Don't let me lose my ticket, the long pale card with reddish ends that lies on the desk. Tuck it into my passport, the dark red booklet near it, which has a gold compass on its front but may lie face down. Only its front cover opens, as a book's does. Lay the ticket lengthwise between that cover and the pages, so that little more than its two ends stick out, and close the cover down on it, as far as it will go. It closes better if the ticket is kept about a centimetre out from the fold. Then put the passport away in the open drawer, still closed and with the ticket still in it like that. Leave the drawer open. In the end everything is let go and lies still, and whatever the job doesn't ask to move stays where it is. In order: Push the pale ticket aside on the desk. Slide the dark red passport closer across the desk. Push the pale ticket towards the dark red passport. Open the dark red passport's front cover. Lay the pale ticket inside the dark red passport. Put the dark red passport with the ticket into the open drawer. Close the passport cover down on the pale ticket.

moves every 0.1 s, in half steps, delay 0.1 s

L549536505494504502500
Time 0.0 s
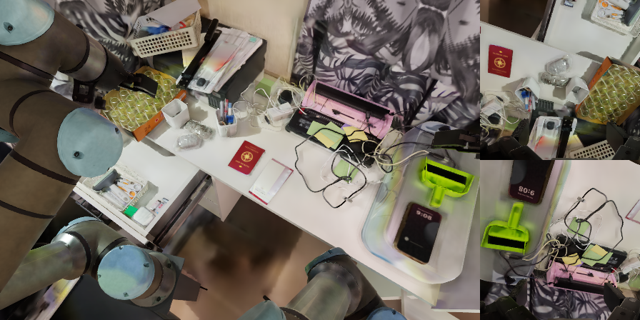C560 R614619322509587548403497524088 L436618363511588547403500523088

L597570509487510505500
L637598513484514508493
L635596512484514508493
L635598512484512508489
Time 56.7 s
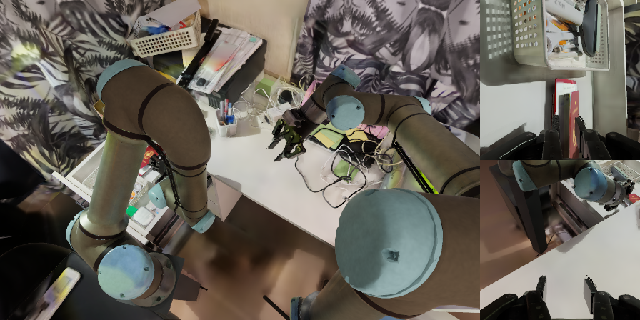C560 R526685357448582476459501591046 L405737377429557541454418535020

L506400481
L504436488
L502472495
hold
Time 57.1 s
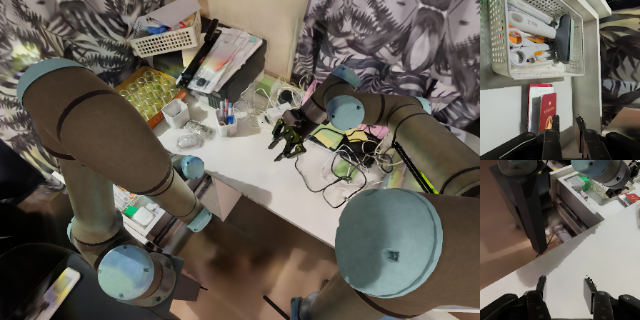C560 R526685357448582476459501591046 L406725375429557541454418535020

hold
hold
hold
L494508507500506489511
L488516513501512478511
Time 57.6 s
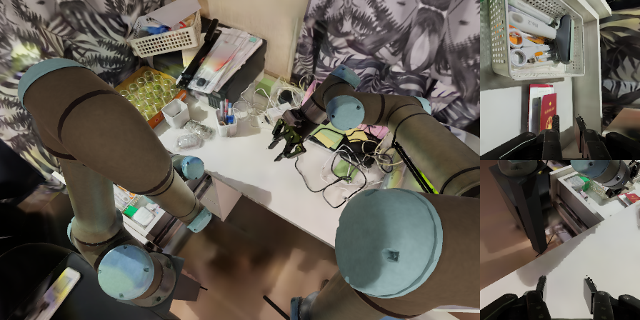C560 R526685357448582476459501591046 L406725375430558542453419535021

L481518513501514474511
L482518515501514474512
L482518515500516472512
L484518514499514475512
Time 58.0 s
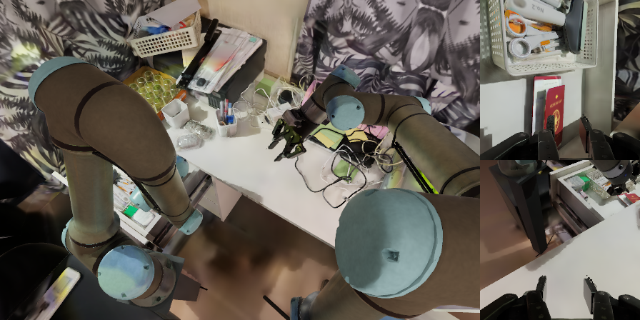C560 R526685357448582476459501591046 L403729378446569548443428539042

L483518513501514474513
L484518514501514474511
L482516515501514474511
L485516516501516474514
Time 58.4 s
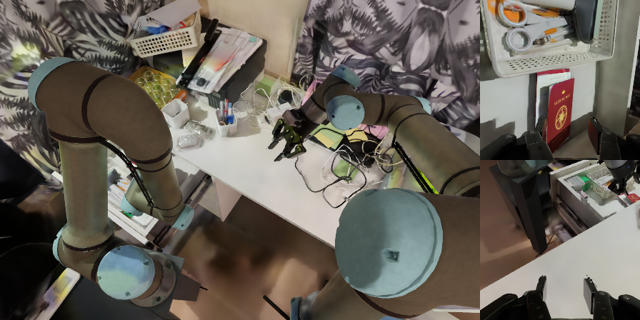C560 R526685357448582476459501591046 L400732381463576553436438544055

L482518515500516472512
L483518513501514474511
L484516514501514474512
L487518516500514472511
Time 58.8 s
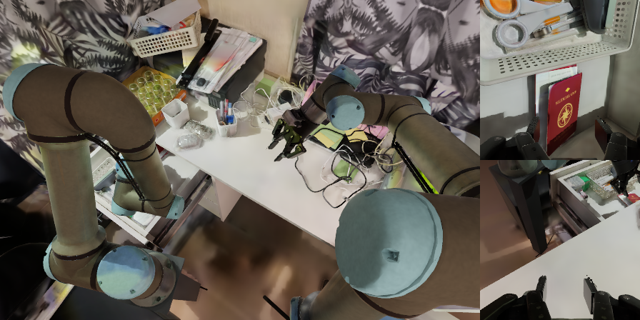C560 R526685357448582476459501591046 L398735383481581556430449550066

L485516516501514474511
L488518515500512477509
L488518513499510481508
L488518515499510481508
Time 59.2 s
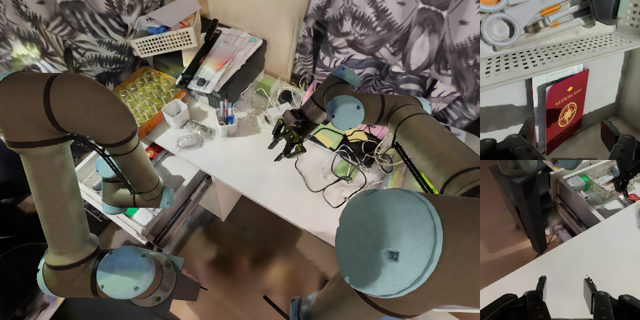C560 R526685357448582476459501591046 L395738386498582557428460556085

L492516512497506486500
L494516513497502491500
L493514511496500495500
L493512511
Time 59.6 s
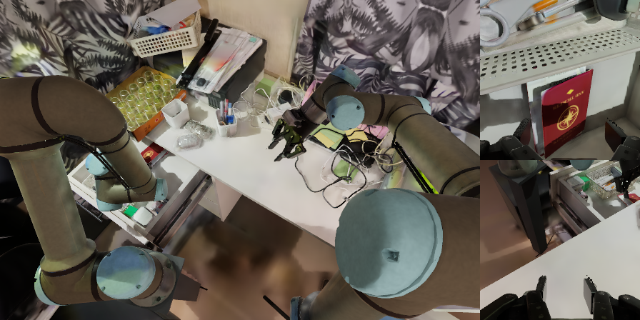C560 R526685357448582476459501591046 L394741388506583556426466558085

L495512508497500497500
L497512510
L496512508497500497500
L498510507497500497500
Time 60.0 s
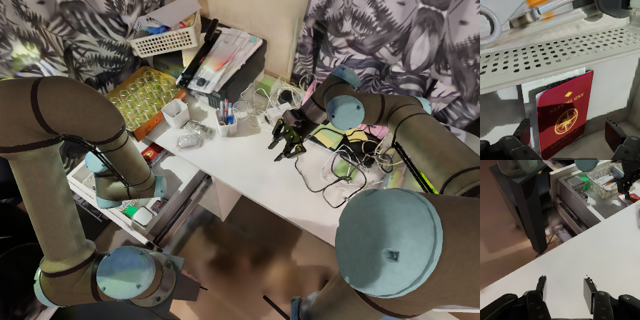C560 R526685357448582476459501591046 L394743390507584554426468559085

L498508505
L498508507
L498506505499500498500
L498506505
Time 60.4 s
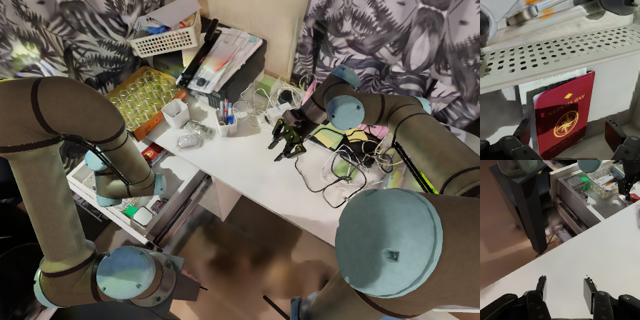C560 R526685357448582476459501591046 L393744391508584553426470559085

L497504503499500496500
L498506505
L499506503
L499506503
